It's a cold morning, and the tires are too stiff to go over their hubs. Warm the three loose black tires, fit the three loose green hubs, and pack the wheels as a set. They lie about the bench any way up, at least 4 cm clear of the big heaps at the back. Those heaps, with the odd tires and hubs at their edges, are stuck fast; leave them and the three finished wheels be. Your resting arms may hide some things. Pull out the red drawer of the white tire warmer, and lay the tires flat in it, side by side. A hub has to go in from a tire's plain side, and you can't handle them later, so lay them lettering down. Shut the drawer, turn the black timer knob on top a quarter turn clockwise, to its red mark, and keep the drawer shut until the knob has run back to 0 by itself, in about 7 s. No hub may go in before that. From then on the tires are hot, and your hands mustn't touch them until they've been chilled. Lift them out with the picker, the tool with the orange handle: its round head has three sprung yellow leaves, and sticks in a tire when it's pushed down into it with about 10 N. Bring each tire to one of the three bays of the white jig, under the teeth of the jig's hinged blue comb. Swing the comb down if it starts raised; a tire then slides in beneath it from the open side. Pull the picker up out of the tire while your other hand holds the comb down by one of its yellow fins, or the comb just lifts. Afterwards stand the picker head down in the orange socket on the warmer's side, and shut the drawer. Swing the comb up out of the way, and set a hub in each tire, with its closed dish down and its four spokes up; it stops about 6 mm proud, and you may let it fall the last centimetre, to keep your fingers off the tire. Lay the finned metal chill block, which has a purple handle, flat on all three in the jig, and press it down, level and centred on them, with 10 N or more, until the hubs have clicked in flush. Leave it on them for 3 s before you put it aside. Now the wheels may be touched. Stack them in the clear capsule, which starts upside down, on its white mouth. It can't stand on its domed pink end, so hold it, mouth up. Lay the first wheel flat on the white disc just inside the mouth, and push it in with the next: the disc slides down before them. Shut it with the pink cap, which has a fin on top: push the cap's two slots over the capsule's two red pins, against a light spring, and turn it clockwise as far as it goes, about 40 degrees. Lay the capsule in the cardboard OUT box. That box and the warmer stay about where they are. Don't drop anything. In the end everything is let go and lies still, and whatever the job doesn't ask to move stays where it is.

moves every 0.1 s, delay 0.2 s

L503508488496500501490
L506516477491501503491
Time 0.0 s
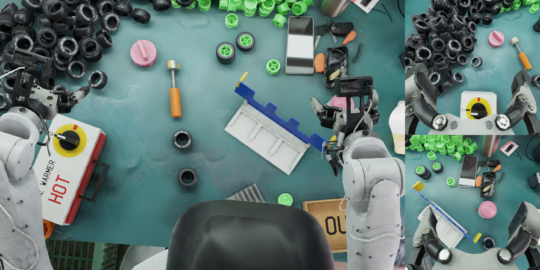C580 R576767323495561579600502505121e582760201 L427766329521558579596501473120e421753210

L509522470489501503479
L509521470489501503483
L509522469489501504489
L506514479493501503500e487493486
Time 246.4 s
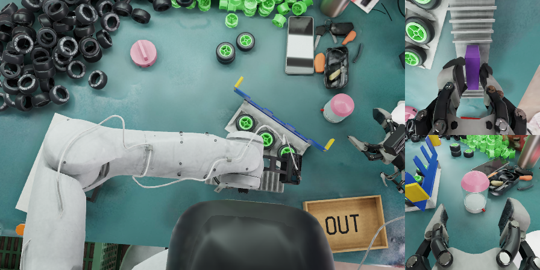C580 R596803315430519569571503571088e622721241 L525802278516599500487502401021e445714280

L515493531501519500490
L515493531501519500490
L514495530501517500490
L513497525501515500490
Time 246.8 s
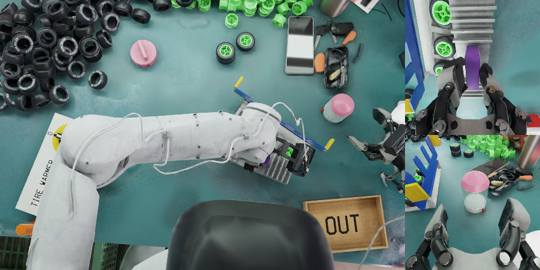C580 R596803315430519569571503571088e622721241 L530800290516599495459501409021e454710281

L510498518501511500490
L508502513501505500490
L506505510
L505507507
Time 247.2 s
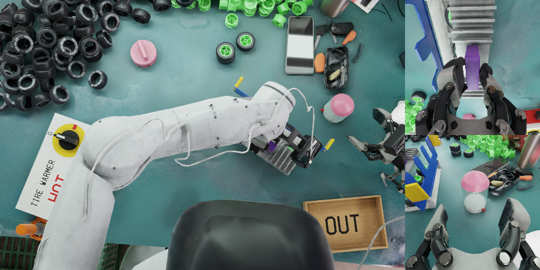C580 R596803315430519569571503571088e622721241 L534800298515599492443502418021e462708280

L505506504
L505505504e510495499
L504505504e510493499
L503503507
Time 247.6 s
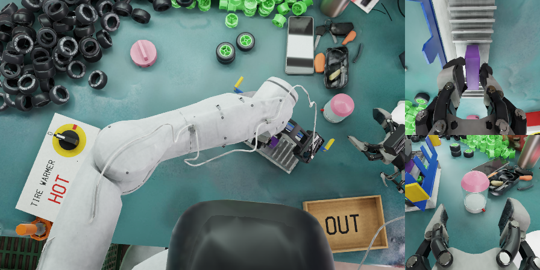C580 R596803315430519569571503571088e622721241 L535802302514599493442502418021e466710278

L503503507
L504501504
L502500500
hold
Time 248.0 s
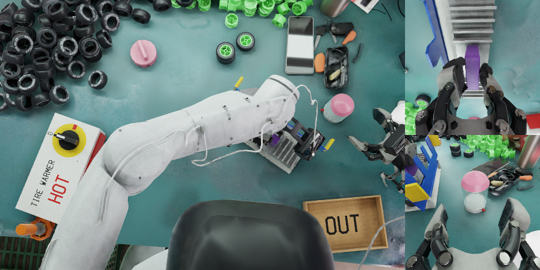C580 R596803315430519569571503571088e622721241 L536805303514599493442502418021e470709277

hold
hold
hold
hold
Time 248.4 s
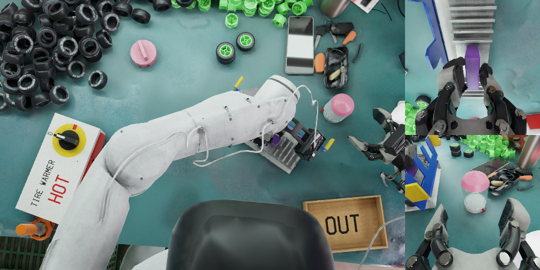C580 R596803315430519569571503571088e622721241 L537805303514599492442502418021e471709277

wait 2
L501503501
L501508501
L500509499
L500507497
L500505498
L500506498
